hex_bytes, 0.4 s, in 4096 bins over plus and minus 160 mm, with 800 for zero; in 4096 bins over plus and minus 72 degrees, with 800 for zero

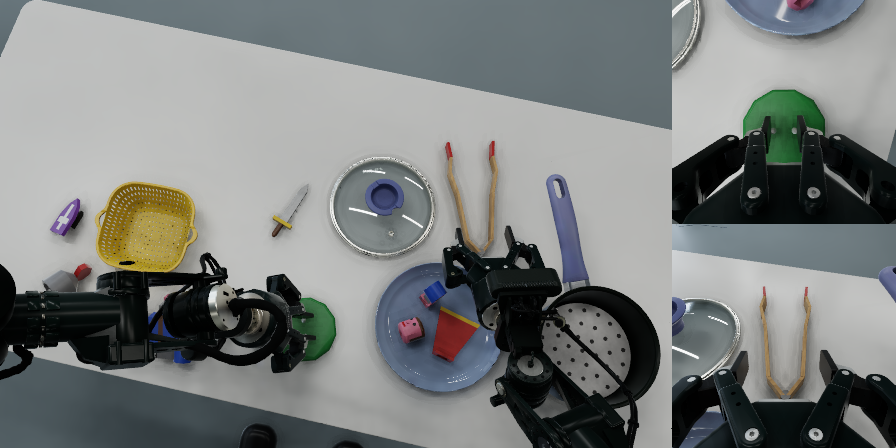R 225 945 260, -3 51 86, 100 -1 4, 73. L -45 961 117, 41 91 4, 8 1 -100, 30. Camera 992, 0 96 28, 100 0 0

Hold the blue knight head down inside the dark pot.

8008008008008008002858048008007FE8048047B5
